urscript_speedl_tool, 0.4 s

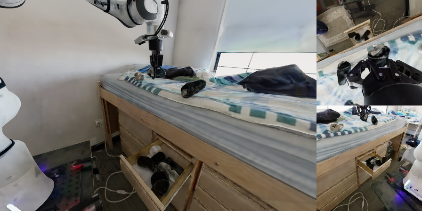R -10 66 652, 6 100 0, -39 2 92, 46. Camera 120, 2 39 92, 100 -6 0

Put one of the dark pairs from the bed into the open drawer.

speedl(in_tool([-0.001, 0.001, 0.000, -0.01, 0.00, -0.01]), a=5)
rq_move(238)
